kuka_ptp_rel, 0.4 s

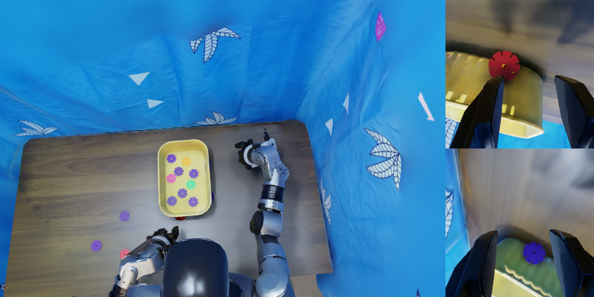R joints -69 -8 -37 48 94 36 -71, 405 -91 70, 37 40 -84, -86 -20 -47, 38. L joints 8 35 1 -50 81 -54 -68, 177 128 46, 53 -13 -84, -10 97 -21, 39. Camera 75 -44 1091, 32 0 -95, -4 -100 -1

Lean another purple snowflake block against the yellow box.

L: PTP_REL {A1 14.37, A2 5.23, A3 28.79, A4 7.61, A5 -3.73, A6 0.12, A7 14.70}
L: GRIP(42.5)
